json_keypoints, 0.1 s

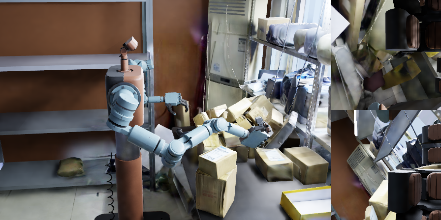R 678 -250 330, 9 87 48, -56 -35 75, 42, tips -73 -72 109, -80 -124 116, -58 -137 114, -14 -82 62, 5 -91 50. L 363 567 94, 16 34 -93, 95 20 24, 74, tips -75 68 112, -88 152 116, -65 166 113, -12 82 61, 8 91 51. Base. Head 0 50. Camera 86 -1779 966, 7 94 -34, 100 -7 0
{"right": {"points": [667.0, -354.7, 273.1, 696.0, -238.9, 306.8, 660.8, -260.5, 353.5], "thumb": [-73.1, -72.3, 108.8], "index": [-79.7, -123.6, 115.9], "middle": [-57.7, -136.9, 114.2], "ring": [-14.1, -81.6, 61.9], "little": [5.4, -91.2, 50.5]}, "left": {"points": [343.3, 526.2, 205.0, 407.3, 576.4, 105.2, 318.3, 558.0, 82.7], "thumb": [-75.0, 68.4, 111.7], "index": [-87.9, 151.7, 115.5], "middle": [-65.1, 165.5, 113.0], "ring": [-12.0, 82.2, 61.0], "little": [8.3, 91.0, 50.6]}, "base": [0.0, 0.0, 0.000], "head": [-0.001, 0.873]}

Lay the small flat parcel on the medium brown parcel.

{"right": {"points": [666.9, -354.5, 273.1, 696.7, -238.3, 305.7, 660.0, -260.7, 354.5], "thumb": [-73.1, -72.5, 108.7], "index": [-79.4, -122.9, 115.7], "middle": [-57.4, -136.1, 114.0], "ring": [-14.1, -81.5, 61.7], "little": [5.3, -91.0, 49.8]}, "left": {"points": [343.3, 526.1, 205.1, 408.3, 576.4, 105.4, 317.5, 557.6, 82.5], "thumb": [-74.7, 68.7, 111.5], "index": [-87.6, 151.1, 115.5], "middle": [-64.9, 165.1, 113.1], "little": [8.3, 91.1, 51.0]}, "base": [1.8, 9.0, 0.002]}
